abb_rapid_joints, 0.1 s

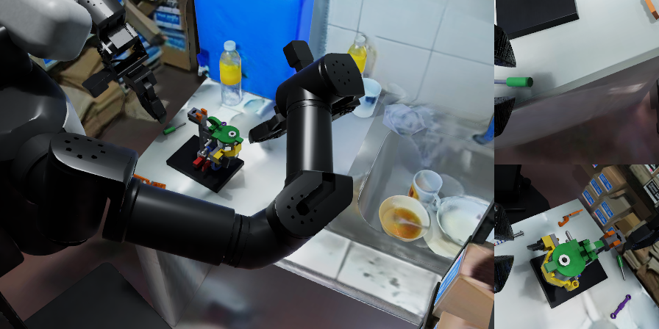R joints -68 -48 57 -98 -24 63 87, 435 -152 227, -25 58 -78, 91 -14 -40, 15. L joints -78 61 -96 -102 -41 -40 -46, 415 198 63, 14 -21 -97, 8 98 -20, 30. Camera -143 -708 1068, 46 46 -76, 71 -70 0
T_ROB_R: MoveAbsJ [-68.2,-48.1,56.8,-98.2,-23.8,62.9,87.5], vmax, fine, tool0;
T_ROB_R: g_MoveTo 14.6;
T_ROB_L: MoveAbsJ [-78.5,60.9,-95.6,-102.4,-41.2,-39.8,-46.4], vmax, fine, tool0;
T_ROB_L: g_MoveTo 29.6;

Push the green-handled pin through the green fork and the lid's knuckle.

T_ROB_R: g_MoveTo 15.0;
T_ROB_L: MoveAbsJ [-78.5,60.8,-95.5,-102.3,-41.0,-39.4,-46.5], vmax, fine, tool0;
T_ROB_L: g_MoveTo 29.7;
